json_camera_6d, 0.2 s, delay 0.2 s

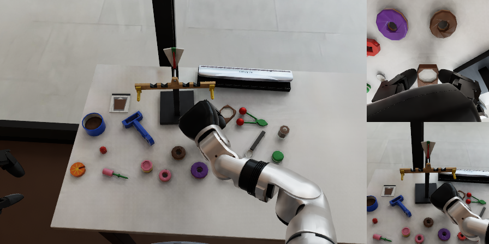R 54 27 769, 30 28 91, -71 -57 40, 35, tips -14 57 126, -15 100 124, -48 37 56. L -319 121 611, 57 28 77, -13 -89 43, 33, tips 23 65 122, 27 106 128, 51 42 48. Camera 709, -1 -50 -86
{"right": {"position": [0.054, 0.027, 0.769], "rotation": [-0.635, 0.772, -0.029, -0.713, -0.572, 0.405], "gripper": 0.035, "thumb": [-0.014, 0.057, 0.126], "index": [-0.015, 0.100, 0.124], "middle": [-0.048, 0.037, 0.056]}, "left": {"position": [-0.319, 0.121, 0.611], "rotation": [-0.810, 0.348, 0.473, -0.133, -0.893, 0.429], "gripper": 0.033, "thumb": [0.023, 0.065, 0.122], "index": [0.027, 0.106, 0.128], "middle": [0.051, 0.042, 0.048]}}

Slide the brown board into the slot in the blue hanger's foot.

{"right": {"position": [0.047, 0.040, 0.752], "rotation": [-0.815, 0.580, -0.003, -0.526, -0.736, 0.425], "gripper": 0.000, "thumb": [-0.014, 0.057, 0.126], "index": [-0.015, 0.100, 0.124], "middle": [-0.048, 0.037, 0.056]}, "left": {"position": [-0.318, 0.121, 0.611], "rotation": [-0.809, 0.348, 0.473, -0.132, -0.893, 0.431], "gripper": 0.029, "thumb": [0.023, 0.065, 0.122], "index": [0.027, 0.106, 0.128], "middle": [0.051, 0.042, 0.048]}}
